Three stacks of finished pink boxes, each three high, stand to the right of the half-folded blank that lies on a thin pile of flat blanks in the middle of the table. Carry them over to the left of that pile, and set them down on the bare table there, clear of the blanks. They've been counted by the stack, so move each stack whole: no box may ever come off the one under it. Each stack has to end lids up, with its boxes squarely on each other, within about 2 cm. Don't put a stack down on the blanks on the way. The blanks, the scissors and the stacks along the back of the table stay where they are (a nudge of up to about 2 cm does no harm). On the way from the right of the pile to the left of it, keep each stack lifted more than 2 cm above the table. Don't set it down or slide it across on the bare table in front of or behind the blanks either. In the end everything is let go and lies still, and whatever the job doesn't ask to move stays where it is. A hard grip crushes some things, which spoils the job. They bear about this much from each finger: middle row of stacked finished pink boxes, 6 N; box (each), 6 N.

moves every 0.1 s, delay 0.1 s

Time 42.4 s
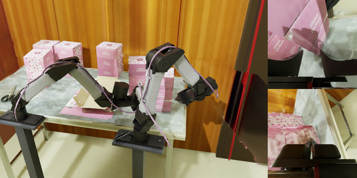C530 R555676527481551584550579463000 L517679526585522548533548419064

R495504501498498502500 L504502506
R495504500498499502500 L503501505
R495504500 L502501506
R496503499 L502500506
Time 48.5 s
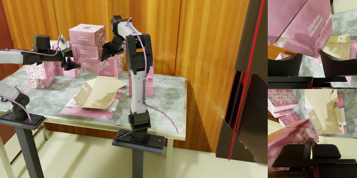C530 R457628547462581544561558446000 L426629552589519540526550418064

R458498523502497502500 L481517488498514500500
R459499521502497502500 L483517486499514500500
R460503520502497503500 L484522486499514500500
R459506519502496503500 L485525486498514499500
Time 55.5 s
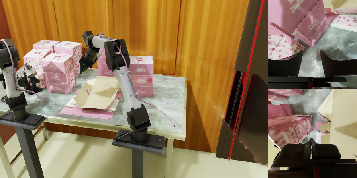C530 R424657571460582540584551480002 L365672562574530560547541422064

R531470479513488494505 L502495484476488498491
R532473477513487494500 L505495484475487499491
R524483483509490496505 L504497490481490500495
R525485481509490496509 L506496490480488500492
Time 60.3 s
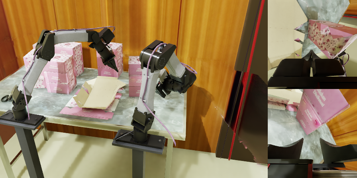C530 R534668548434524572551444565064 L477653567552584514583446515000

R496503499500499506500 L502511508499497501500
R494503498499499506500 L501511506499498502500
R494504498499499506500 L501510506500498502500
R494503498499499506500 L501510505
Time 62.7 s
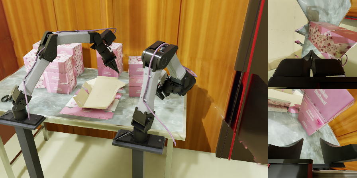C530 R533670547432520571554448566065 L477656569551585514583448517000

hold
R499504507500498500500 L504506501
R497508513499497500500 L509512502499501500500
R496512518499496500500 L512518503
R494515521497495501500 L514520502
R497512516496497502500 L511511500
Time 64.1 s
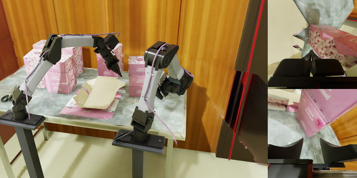C530 R531674553429521567551449570065 L481663572550585514583448518000

R501501502 L502501497
R498505508499498500500 L504510497
R495509513499497500500 L508516498499502501500
R493511517499497500500 L512521498
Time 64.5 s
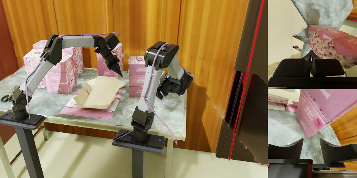C530 R530675555428522566550449570065 L482664572550586513584448518000

R492512517498497500500 L514521499499503500500
R492511516497498501500 L514518499
R494509515 L513514499
R496506509 L511508498
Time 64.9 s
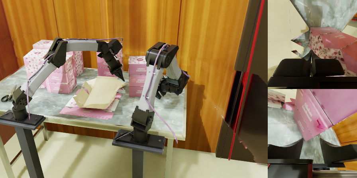C530 R528679561426522564546448572065 L485672573549587512585450518000

R496505507497500502500 L510506497499502499500
R497505507 L509506497
R497505507 L507506497
R497504506 L506507495
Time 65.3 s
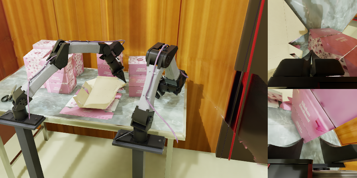C530 R527680564426523563546449573065 L487675573549586512585450517000

R497503506 L508507496499502499500
R498503503 L507504496
R498503502 L507503496
R499503503 L506502497
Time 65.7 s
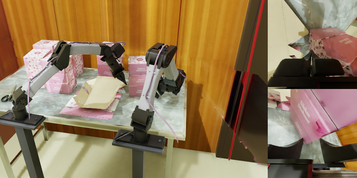C530 R526681566426523563546450573065 L488677573548587511585450518000

R498502503 L506501497
R498503502 L506501496
R499502502 L506501496
R499502501 L506501496
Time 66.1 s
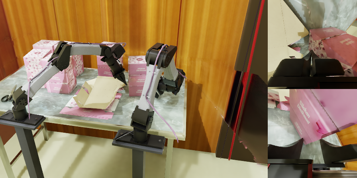C530 R525681567426523563547450573065 L488678573548587511585450517000

R500502501 L505500497
L505500497
L505499497
L504499497
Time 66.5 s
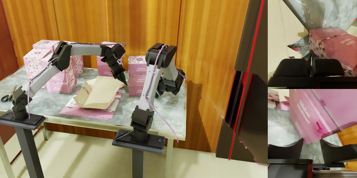C530 R525681567426523563547451573065 L489678573549587510585450517000

L504499497
L504499497
L503500498
L501500498
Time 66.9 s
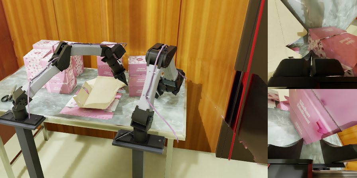C530 R525682567426523563547451573065 L490678572550586510585449517000

hold
hold
R494497498501499501500 L500498500
R489493496 L501496499500500499500
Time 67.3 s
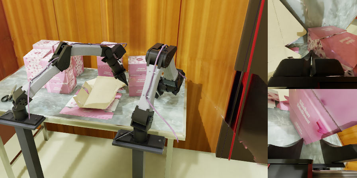C530 R525681567426523563546450573065 L490678572550586510585449516000

R482493493500497503500 L503492498500500498500
R476494490498496505500 L504489497500500497500
R479488490501495505500 L507484496500500496500
R479485487502494507500 L510478495501500495500
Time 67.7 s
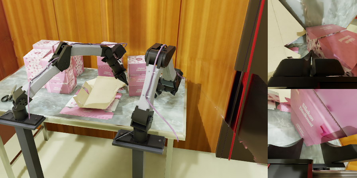C530 R522681568425522562545449573065 L490678572550586510584449517000

R483481486504494506500 L511468494502500494500
R485477485505494506500 L511458494503500493500
R484472483504494506500 L509448495504500492500
R482470480502495507500 L507439495505500491500
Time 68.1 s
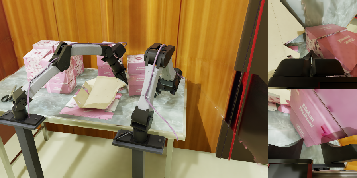C530 R522679568425521562545448573065 L491676571550586509584449517000

R477466480500496507500 L500437495504500492500
R472465481497496509500 L494434495504501492500
R466463481494497509500 L486431494503502492500
R461462482493498509500 L479433493502503493500
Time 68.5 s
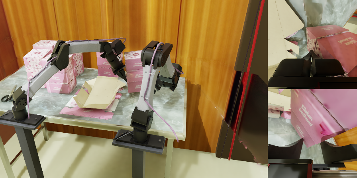C530 R520670565425520563547448572065 L489669569550586509584449516000

R454462480494499507500 L470436492501503493500
R449462478494499507500 L465439490500504493500
R448468475494500507500 L462445487499504493500
R450473474495500507500 L463450485499504493500
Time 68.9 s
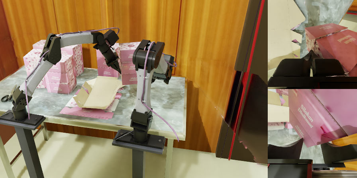C530 R511657563428521566549448570065 L479655567552585508584448514000

R455481474494500506500 L467458485498504494500
R456486473494500505500 L466465482498504494500
R455489472496500504500 L464469480498504494500
R456490473497500504500 L464470479498504493500
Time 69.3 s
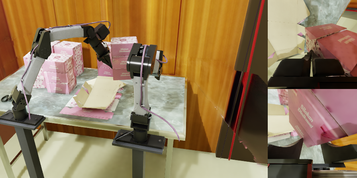C530 R499650559431521569553450569065 L468646563553585505584447514000

R458490473498501503500 L464471479498504493500
R459493473498501503500 L463475478498504493500
R460495472499501502500 L462478477498504493500
R460495473499501502500 L461480476497503493500
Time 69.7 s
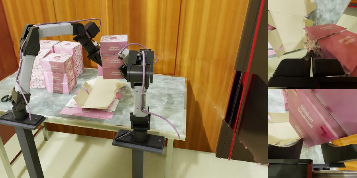C530 R486645553432520571555450567065 L455642558554584502583447514000

R461493474500502502500 L461480475498503494500
R463492475500502502500 L461482475498503494500
R463492475 L462483475497503495500
R463492476498501502500 L462485474497503495500
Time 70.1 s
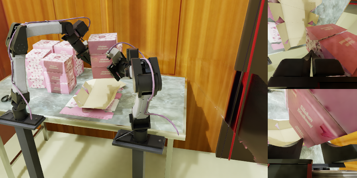C530 R473641547434518573556448564065 L442638553555583500582445514000

R463490477499501502500 L462487474497502495500
R475492484 L475488480498502495500
R475490485 L475487481498502494500
R470487483 L471489480498501495500
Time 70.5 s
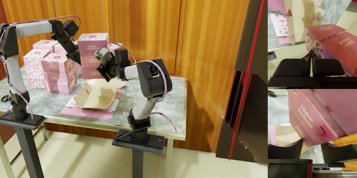C530 R462639541435519573557449564065 L432636547556583499582445515000

R461483480501498503500 L463489477498500495500
R460481481502497503500 L463487477500500495500
R459484482501496503500 L463489478500500495500
R460486482501496503500 L465492479499500495500
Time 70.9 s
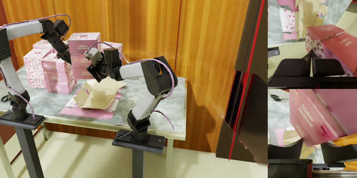C530 R450637536434519573556448564065 L420634543556583499581445517000

R458488483501495503500 L465495480500500495500
R457489483501494504500 L465497480501500495500
R460490485501494504500 L469498481501500495500
R458493485500493504500 L469501482502500494500
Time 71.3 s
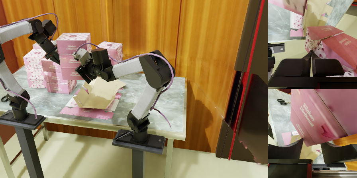C530 R438637532432520571554448566065 L407633539556583503581444520000

R455495486500492503500 L468505483503499494500
R459495487501492503500 L472505484503500494500
R458497487501490504500 L473507486504500494500
R456499487501489504500 L473510487504499494500
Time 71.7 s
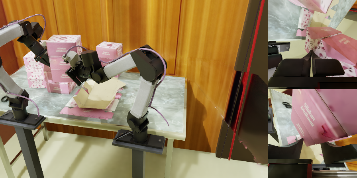C530 R426639530430520569552448568065 L395635537556582509579443523000

R457500487500489503500 L476510487504499494500
R456503487501488503500 L477512488506499494500
R454503488501487504500 L476514490507498494500
R456504487501486503500 L480514490506498493500
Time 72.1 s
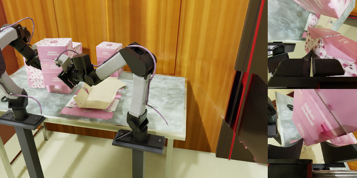C530 R415643530427519565548448570065 L383639536554582517578443527000

R456506487501485503500 L481516491507498494500
R454507488502485503500 L479518493508496494500
R456507488502485503500 L482517494507496494500
R457509487502485502500 L483519495507496494500
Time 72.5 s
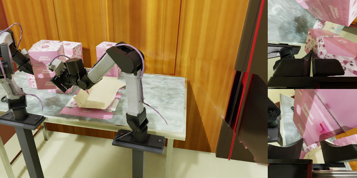C530 R404650531423519561545448573065 L372646536551582527576443532000

R456510488502485503500 L483521495507495494500
R458508488502485503500 L486520496507495494500
R458511487502485503500 L486522496507494494500
R456512486503485503500 L485524498508492494500
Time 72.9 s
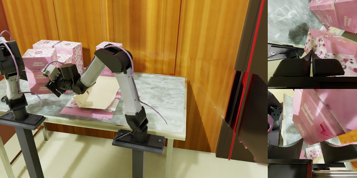C530 R395657532419518556541449575065 L362653535547581534573442537000

R461509485502486502500 L490520498506493493500
R462513483502486502500 L492522497506493493500
R460513484502485503500 L490526497506491493500
R467508484502487503500 L498519497505493493500
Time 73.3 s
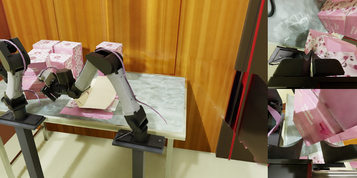C530 R386665534417517552538448577065 L353662535542580542569441543000

R471510485502488502500 L502518498504494493500
R471509488502488503500 L501521499504492493500
R473513492502489503500 L502524501503491491500
R478516494502489502500 L507523501502492490500
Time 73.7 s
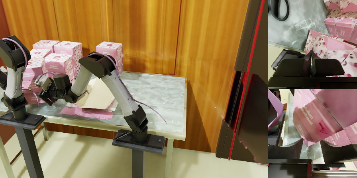C530 R380673535415517550535448578065 L347670535538580547565441547000

R482511496502490502500 L512519504502494491500
R485508498502491502500 L515516505502495490500
R488502499502492503500 L517511506502496490500
R489499499502492503500 L519509506502497490500
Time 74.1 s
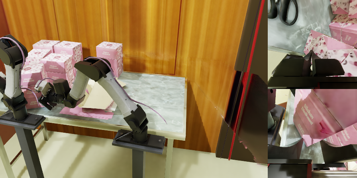C530 R377680536414517548534448579065 L344677536536580549563441550000

R492501497501492501500 L519507504502499492500
R493504495500493500500 L519507501501500493500
R500504499500497499500 L512505498500500496500
R505503503500500499500 L507504496499500499500
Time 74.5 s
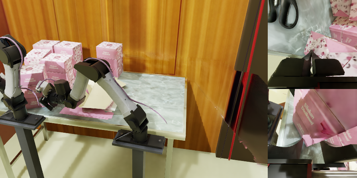C530 R377681538414516548534448579065 L344679538536579550563440550000

R509503506500502498500 L503504495499500501500
R510503507500503498500 L501504494498500502500
R511501503500503499500 L499501495499500501500
R511500500 L498498495
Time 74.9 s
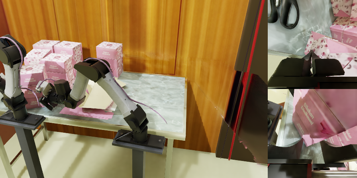C530 R378681538414516548534448578065 L344679538535580549564441550000

R513499499 L497496497501501499500
R514496498 L493494498
R513492498 L492492498502500500500
R512486498 L492491499503500500500
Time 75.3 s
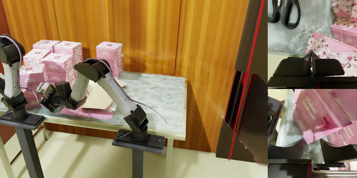C530 R379684537414518548533448579065 L343679538536580548563441550000

R510486499 L494493500
R509486500 L497495500
R507486501501502502500 L500496500
R507486501501502502500 L500496500
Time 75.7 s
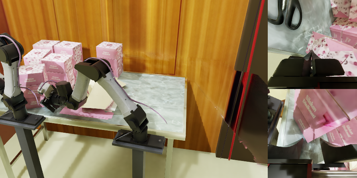C530 R381684537414518548533448579065 L341678538537580548563441550000

R506486501501502502500 L500496500
R506487501 L500496500
R504487501 L499497500
R503492501 L499498500
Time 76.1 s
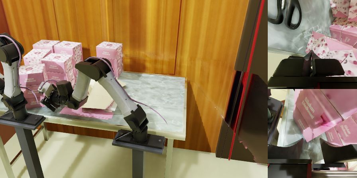C530 R382682537415517549534448578065 L341677537537579549563440549000

R502497501 L499498500
R502501501
hold
hold
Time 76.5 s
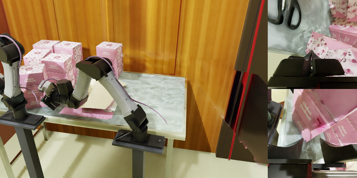C530 R382680537415516550536448578065 L341677537536578550563440549000

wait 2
R500490499501501502500 L496498500500500501500
R500479497502501504500 L491496501500501503500
R503477492501501504500 L489493499500501504500
R504481487 L489492497499502503500
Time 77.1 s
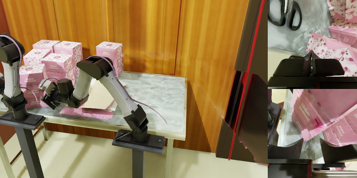C530 R383677537415515551537448577065 L339675538535579551564440548000

R507485481 L488489494499502502514
R510487479499501499500 L485486493499502502507
R512482477499501499506 L482482492498502502522
R513478477500501500506 L481480491498503502516
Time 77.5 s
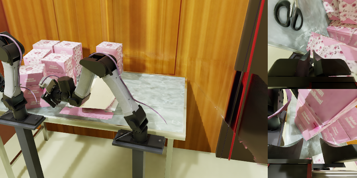C530 R386671531415513551538449577066 L336669537534579552565441548011

R515477477500501499509 L480476490498503502532
R517480477499500498506 L481475488498503501521
R514487482499500498509 L485482490498502501532
R509493488499500499506 L490491493498502501521
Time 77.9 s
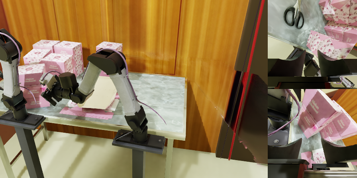C530 R391661524415513551539449577077 L330659534534579551565441548049

R505503492499500497500 L496496494498501499512
R504506493499499496500 L497497494498501498500
R504504492499499497500 L497497495497500498500
R502502493 L497499496498501498500
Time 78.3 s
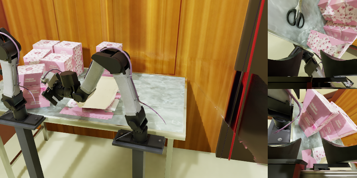C530 R393659521415513551538449577081 L328655533534579552565441547065

R500505494499499497506 L499500497498500497521
R500509495499498496506 L501501497498500497521
R500508496499499497500 L501501498498500497511
R499506496 L500502499
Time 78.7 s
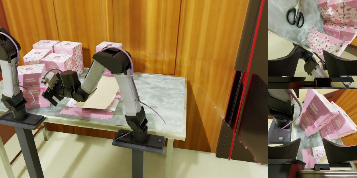C530 R394659520415514551538449577087 L328654533535578551564440548086

R499506497 L499503499
R499506496 L499503499
R499506496 L499503499
R499506497 L500503499
R499505499 L500503499
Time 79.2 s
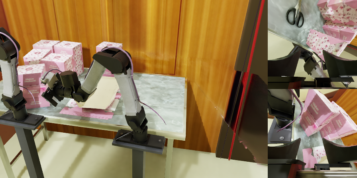C530 R394660520415515550537449577087 L328654533536578551564439548086

R500504499 L500502499
R500504499 L500502499
R500503500
R500503500
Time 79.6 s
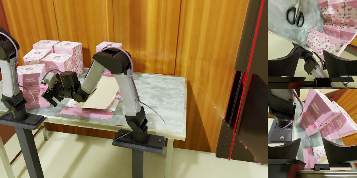C530 R394660520415515550536449578087 L328654533537578550563439548086

R500503500
R500503500
R500503500
R500503500
R500502500
R500503500
R500502500
R500502500
R500502500
R500502500
hold
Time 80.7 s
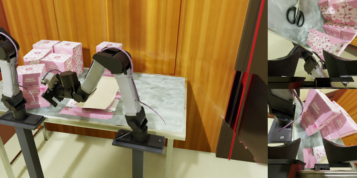C530 R394660520415516550536448578087 L328654532537578550563439549086

hold
hold
hold
hold
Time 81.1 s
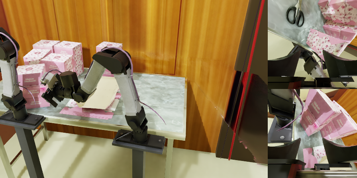C530 R394661520415516550536448578087 L328654532537578550563439549086

hold
hold
hold
hold
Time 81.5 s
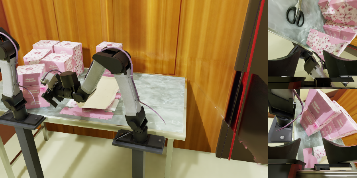C530 R394661520415516550536448578087 L328654532537578550563439549086

hold
hold
hold
hold
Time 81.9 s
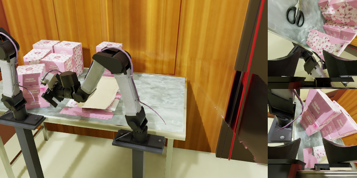C530 R394661519415516550536448578087 L328654532537578550563439549086

done
